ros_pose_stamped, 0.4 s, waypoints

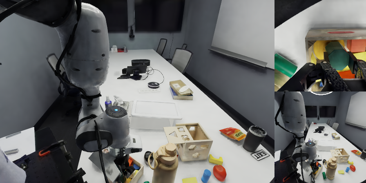R 353 -167 64, 0 0 -100, -10 99 0, 37. Camera 153 -473 664, 62 64 -46, 71 -70 0
pose: {position: {x: 0.3529, y: -0.1667, z: 0.0644}, orientation: {x: 0.051, y: -0.999, z: -0.002, w: 0.001}}
gripper: {position: 0.0371}

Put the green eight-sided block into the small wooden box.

pose: {position: {x: 0.3551, y: -0.1682, z: 0.0586}, orientation: {x: 0.050, y: -0.999, z: 0.000, w: -0.002}}
gripper: {position: 0.0000}
